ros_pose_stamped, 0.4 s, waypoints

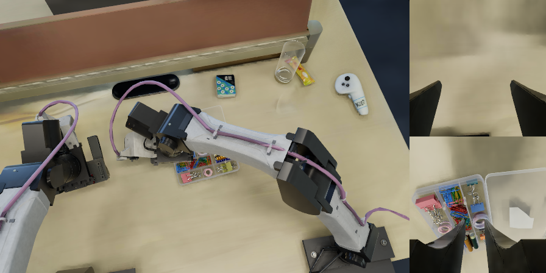R 296 53 65, 18 13 -97, 98 -6 17, 23. L 255 285 108, 42 -8 -90, 10 -99 13, 86. Camera 3 43 868, 38 -6 -92, -16 -99 0
right_pose: {position: {x: 0.2961, y: 0.0531, z: 0.0654}, orientation: {x: 0.721, y: 0.684, z: 0.112, w: 0.013}}
right_gripper: {position: 0.0234}
left_pose: {position: {x: 0.2545, y: 0.2846, z: 0.1078}, orientation: {x: 0.974, y: 0.061, z: 0.212, w: 0.053}}
left_gripper: {position: 0.0859}

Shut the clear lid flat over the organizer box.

right_pose: {position: {x: 0.3013, y: -0.0138, z: 0.0956}, orientation: {x: 0.817, y: 0.563, z: 0.125, w: -0.005}}
right_gripper: {position: 0.0303}
left_pose: {position: {x: 0.2599, y: 0.2782, z: 0.1075}, orientation: {x: 0.972, y: 0.062, z: 0.215, w: 0.078}}
left_gripper: {position: 0.0870}
